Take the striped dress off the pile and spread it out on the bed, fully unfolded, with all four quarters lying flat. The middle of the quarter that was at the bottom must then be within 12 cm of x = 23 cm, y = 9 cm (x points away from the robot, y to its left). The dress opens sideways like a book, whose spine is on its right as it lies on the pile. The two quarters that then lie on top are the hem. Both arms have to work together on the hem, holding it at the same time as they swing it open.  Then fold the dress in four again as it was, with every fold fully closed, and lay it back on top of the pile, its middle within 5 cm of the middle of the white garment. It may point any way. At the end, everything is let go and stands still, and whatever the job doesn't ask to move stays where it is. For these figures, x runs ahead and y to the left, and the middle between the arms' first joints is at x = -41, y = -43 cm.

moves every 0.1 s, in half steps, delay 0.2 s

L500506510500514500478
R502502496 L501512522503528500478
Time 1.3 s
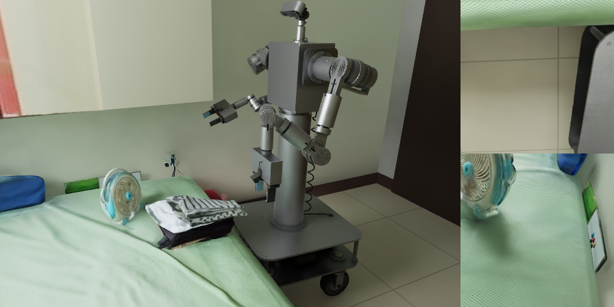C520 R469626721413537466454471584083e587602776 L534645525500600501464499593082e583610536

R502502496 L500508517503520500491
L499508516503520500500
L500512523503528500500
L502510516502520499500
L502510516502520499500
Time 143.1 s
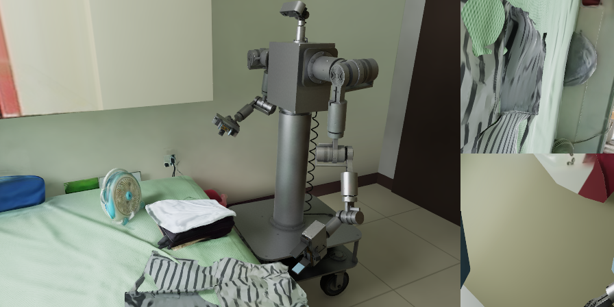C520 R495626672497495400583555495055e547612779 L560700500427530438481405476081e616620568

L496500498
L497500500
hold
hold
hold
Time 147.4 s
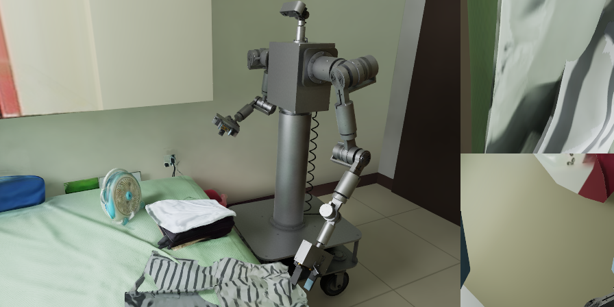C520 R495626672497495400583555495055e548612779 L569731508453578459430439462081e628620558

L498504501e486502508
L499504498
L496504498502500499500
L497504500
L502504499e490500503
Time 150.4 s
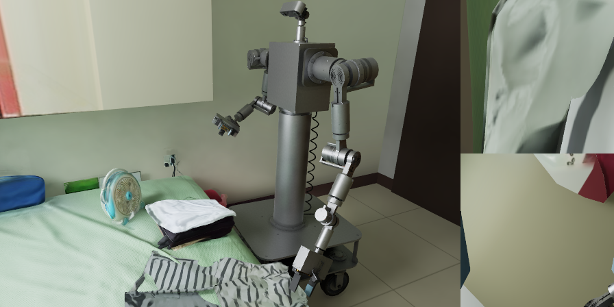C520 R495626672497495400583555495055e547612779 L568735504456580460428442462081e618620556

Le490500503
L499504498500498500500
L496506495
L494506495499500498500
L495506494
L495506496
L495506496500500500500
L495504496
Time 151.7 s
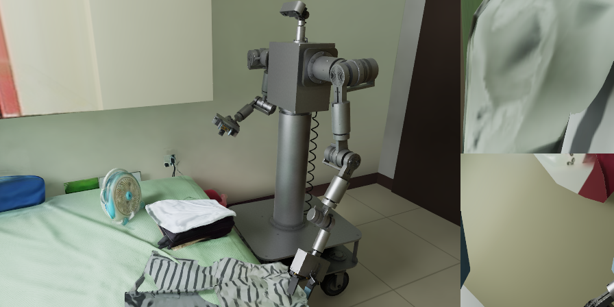C520 R495626672497495400583555495055e547612779 L566737502458581460428443460081e615620550

L498500497
L498500497
L496500495
L495500496
L496500498
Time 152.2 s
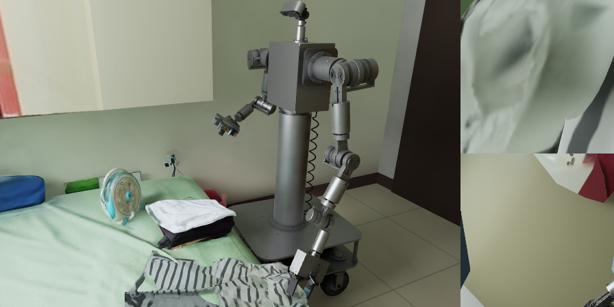C520 R495626672497495400583555495055e547612779 L566737502458581460428443460081e614620549

L498500497
hold
hold
L500500500502500499495
L500500500502500499495
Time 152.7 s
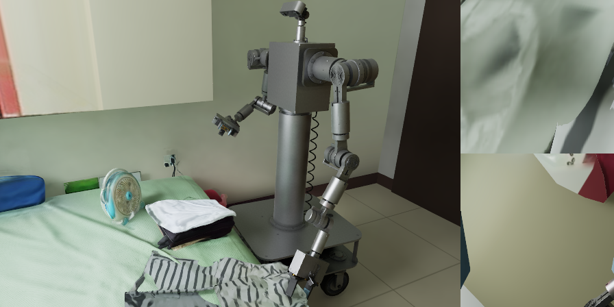C520 R495626672497495400583555495055e547612779 L565737501458581460428443460081e613620548

L499498498498500501493
L498500501500502500493
L501502502502500499493
L500500500500500500493
L498500501500500500493
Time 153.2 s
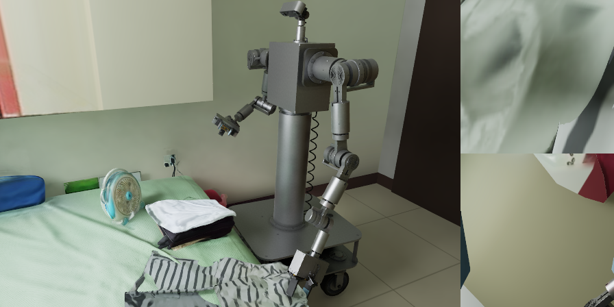C520 R495626672497495400583555495055e547612779 L565737501458582461427444461072e613620548

L500500500500500500493
L502500499500500500493
L500500500500500500493
L498500501500500500493
L500500500500500500493
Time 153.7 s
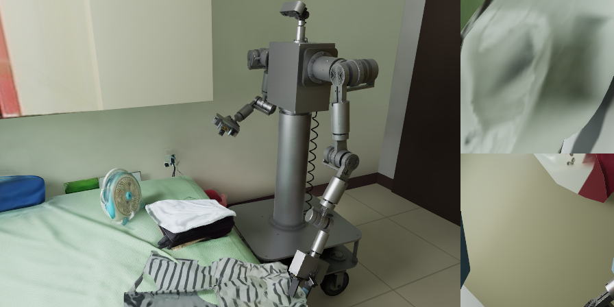C520 R495626672497495400583555495055e547612779 L565737501458582460427444461060e613620548

L500500500500500500493
L500500500500500500493
L500500500500500500493
L500500500500500500493
L500500500500500500493
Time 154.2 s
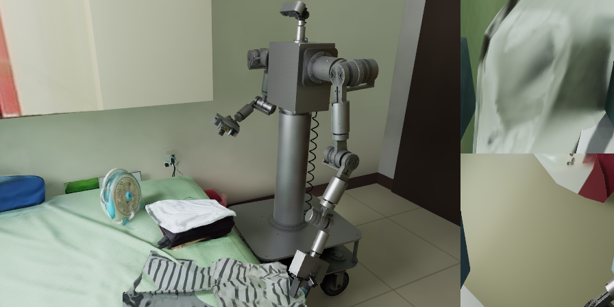C520 R495626672497495400583555495055e547612779 L565737501458582460427444461049e613620548

L500500500500500500493
L500500500500500500493
L500500500500500500493
L500500500500500500495
L500500500500500500495
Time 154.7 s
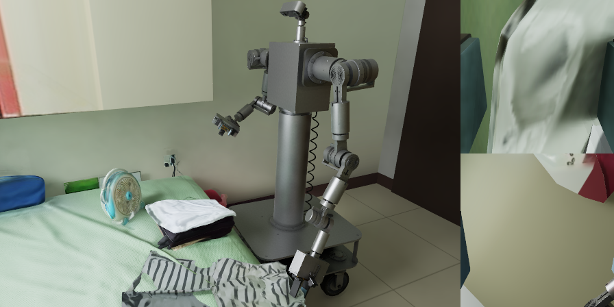C520 R495626672497495400583555495055e547612779 L565737501458582460427444461041e613620548

L500500500500500500507
hold
hold
hold
hold
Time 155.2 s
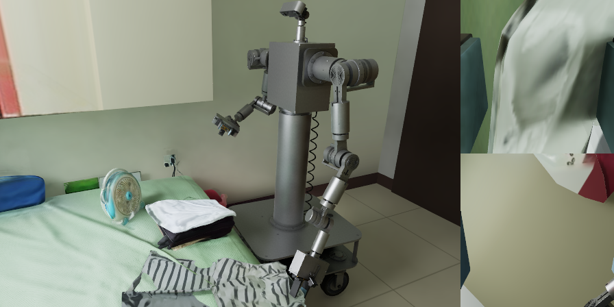C520 R495626672497495400583555495055e547612779 L565737501458582460427444461041e614620548

hold
L506488501496500508500
L510478503492500516500
L513486508493502510500
L509486506494502509507
L504476502494498512500
L505474504491498512500
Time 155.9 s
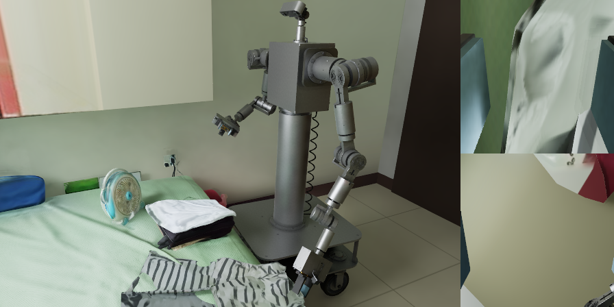C520 R495626672497495400583555495055e547612779 L567734502452576457433436463038e621620548

L505480504494498509507
L504482505496500508500
L502476499494500509507
L501474502494500509500
L503472500493498510507
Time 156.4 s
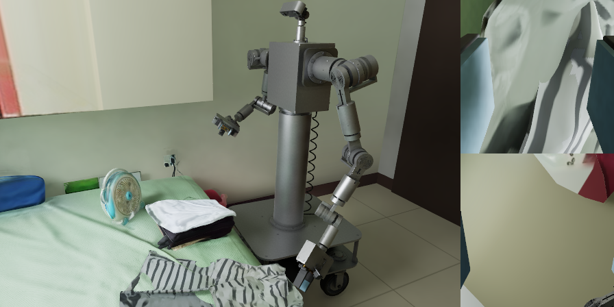C520 R495626672497495400583555495055e547612779 L567727502445568451440427467035e628619550

L504484502495498506500
L500484500496500505507
L496474498496500505500
L498474501495498506507
L499474498495496506500
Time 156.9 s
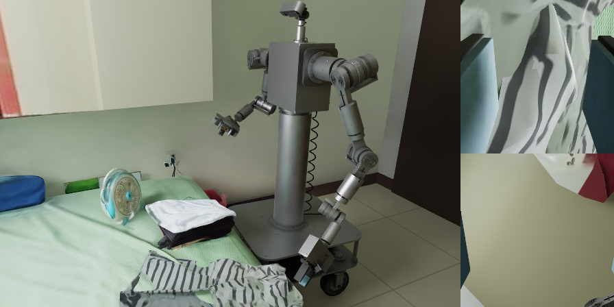C520 R495626672497495400583555495055e547612779 L567720501440560447446421470032e633619552

L497474500495498506507
L500482500
L499484498498500501507
L493476498497500502500
L495474496497498502507
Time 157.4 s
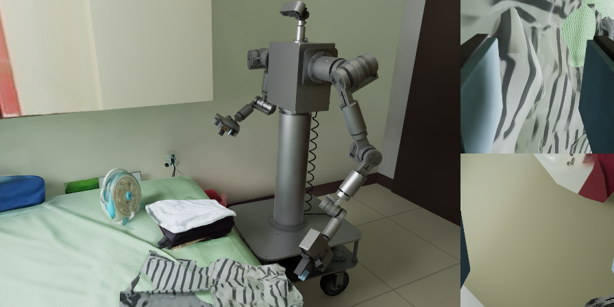C520 R495626672497495400583555495055e547612779 L566714501438555444451417473029e637618555

L496474498497498502500
L495474496495498504507
L495476496
L497484500500498503507e506498521
L496484498498498501500e504500525
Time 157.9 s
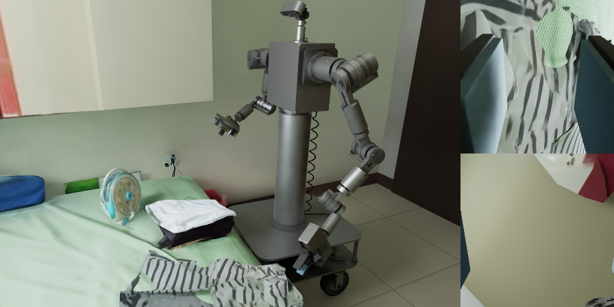C520 R495626672497495400583555495055e547612779 L564707500437551441453415476025e641617559

L490478497499500498507
L491474494
L492474496500500497507
L492476496
L492474493500498500507
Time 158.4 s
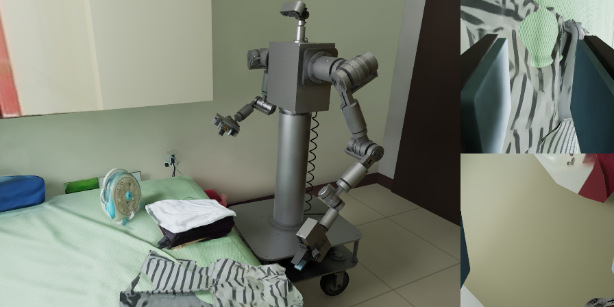C520 R495626672497495400583555495055e547612779 L562701499437551441452415477022e642617566

L491474494
L494484495499498498507
L498494497
L500498500500498500507
Le508500494
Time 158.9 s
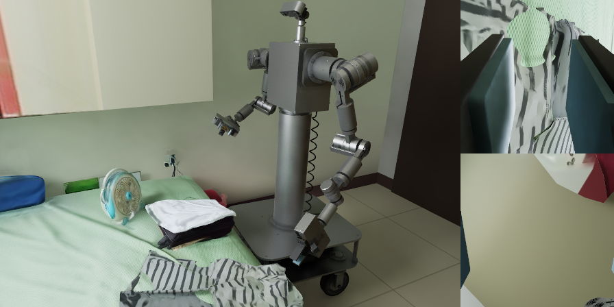C520 R495626672497495400583555495055e547612779 L560696499439552441451416477019e636617579

L500500500500500500507e512500489
Le512500489
L500500500500500500507e510500490
Le510500490
L500500500500500500507e510500490
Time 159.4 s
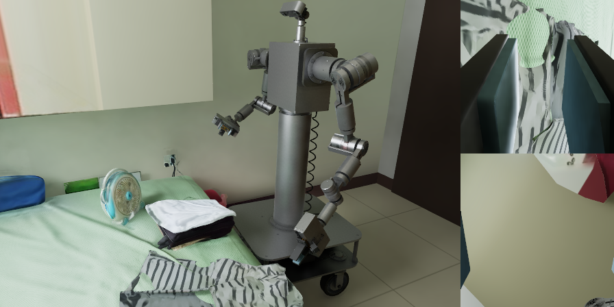C520 R495626672497495400583555495055e547612779 L560696499439552441451416476015e634617580

Le510500490
L500500500500500500507e510500490
Le510500490
L500500500500500500507e510500490
Le510500490
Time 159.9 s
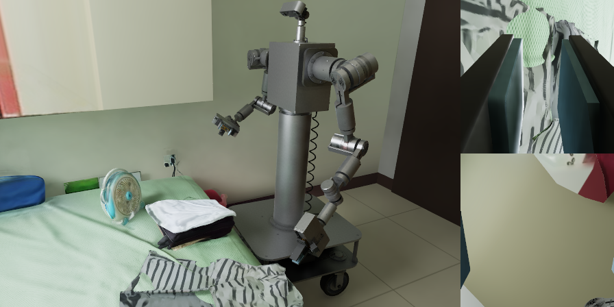C520 R495626672497495400583555495055e547612779 L560696499439552441451416476012e634617580

L500500500500500500507e511500492
Le510500490
L500500500500500500507e510500490
Le511500492
L500500500500500500507e510500490
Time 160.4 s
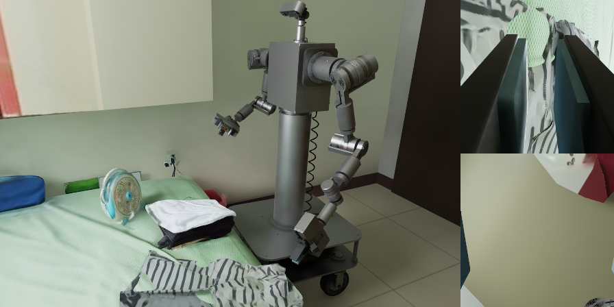C520 R495626672497495400583555495055e547612779 L560696499439552441451416476009e634617580

Le510500490
L500500500500500500507e510500490
Le510500490
L500500500500500500507e510500490
Le510500490
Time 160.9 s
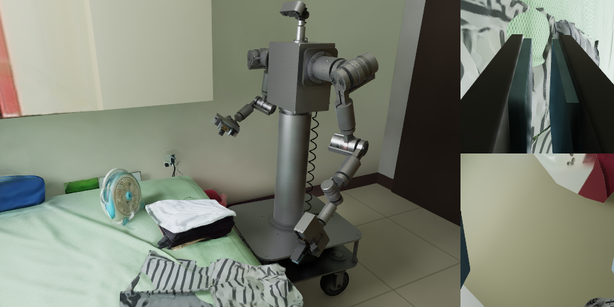C520 R495626672497495400583555495055e547612779 L560696499439552441451416476006e634617580

L500500500500500500507e510500490
Le510500490
L500500500500500500507e510500490
Le510500490
L500500500500500500507e510500490
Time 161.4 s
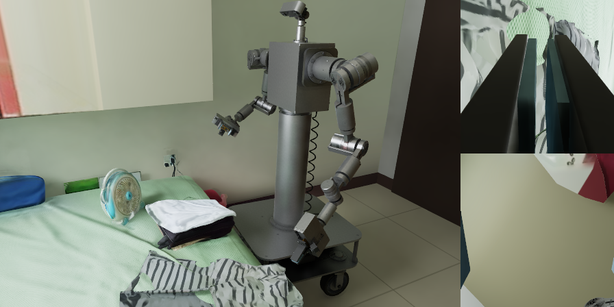C520 R495626672497495400583555495055e547612779 L560696499439552441451416476002e634617580

Le510500490
L500500500500500500507e510500490
Le510500490
L504510505503502498540e500500497
L507522510505502496540e486502508
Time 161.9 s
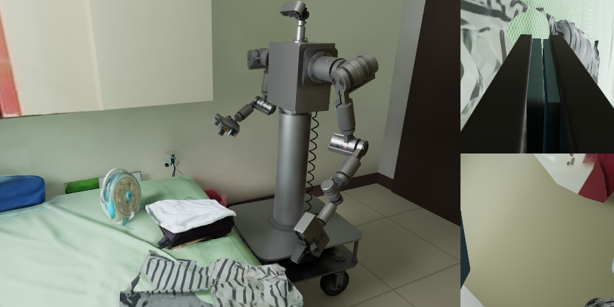C520 R495626672497495400583555495055e547612779 L560696499439552441451416476000e634617580

L506522511506502495540e480502510
L508524511508504494540e469502518
L509522508506500495532
L506518508505500496514
L504518509505502496500
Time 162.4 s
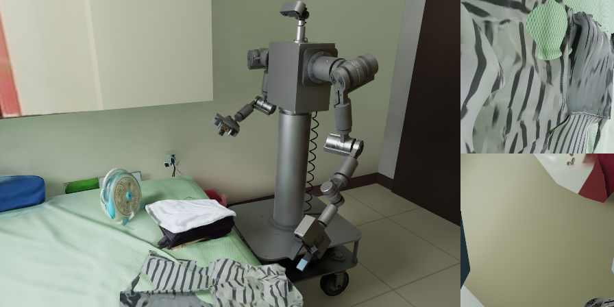C520 R495626672497495400583555495055e547612779 L562701501440558445447419474073e630617582

L507524510505502494500
L506524508505502494500
L504524509506502495500
L506524508506502495500
L505520506505502496500
